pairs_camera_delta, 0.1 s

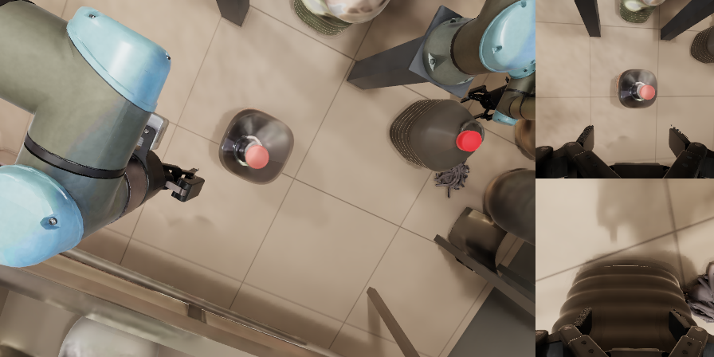R 844 -290 1392, -46 19 86, 66 72 19, 88. L -164 -27 544, 6 -17 98, 90 43 2, 87. Camera 1531, 5 22 -97

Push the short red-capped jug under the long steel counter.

R: position x=-10 y=+8 z=+2 rotation rx=+0.0 ry=+0.0 rz=+0.1 | L: position x=+0 y=+0 z=+0 rotation rx=+0.1 ry=+0.0 rz=+0.0
